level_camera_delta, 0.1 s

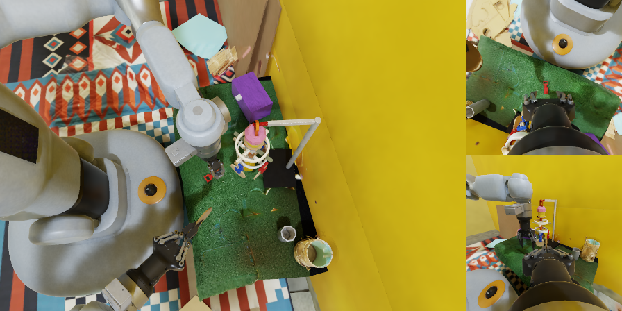R -80 658 72, 61 34 71, 76 0 -65, 2. L -67 771 244, 0 100 0, -56 0 83, 67. Camera 848, 0 94 35, 100 0 0

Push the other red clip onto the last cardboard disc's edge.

R500500500500500500498 L501512500500500500492
